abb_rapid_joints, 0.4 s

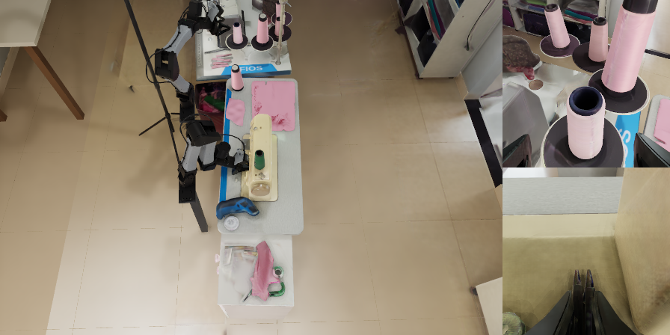R joints 24 109 6 78 29 12, 316 -180 24, 92 -12 -38, -13 -99 1, 15. L joints 66 67 63 -27 40 20, 238 498 303, 86 34 -39, 38 -93 2, 68. Camera 262 -1008 1647, 3 45 -89, 100 -8 -1
T_ROB_R: MoveAbsJ [23.8,109.2,6.0,77.9,28.7,12.3], vmax, fine, tool0;
T_ROB_R: g_MoveTo 15.3;
T_ROB_L: MoveAbsJ [66.1,67.4,63.3,-26.7,40.1,19.8], vmax, fine, tool0;
T_ROB_L: g_MoveTo 68.0;

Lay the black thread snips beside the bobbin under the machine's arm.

T_ROB_R: MoveAbsJ [23.9,109.6,6.1,78.5,28.0,12.1], vmax, fine, tool0;
T_ROB_R: g_MoveTo 10.4;
T_ROB_L: g_MoveTo 68.3;
